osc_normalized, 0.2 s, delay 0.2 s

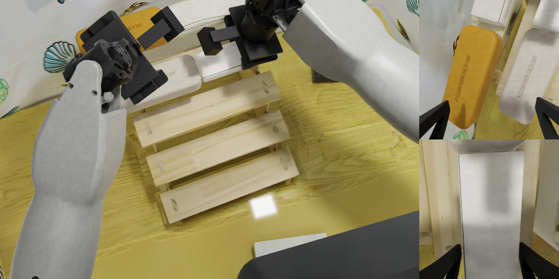R 584 -72 256, 7 22 -97, 99 10 9, 57. L 571 126 370, 52 -19 -83, -81 -40 -42, 89. Camera 162 101 1119, 30 -8 -95, -25 -97 0

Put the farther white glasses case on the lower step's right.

[-0.034, -0.010, 0.122, 0.112, -0.179, -0.224, -0.29, 0.000, 0.000, 0.000, 0.000, 0.000, 0.000, -1.00]
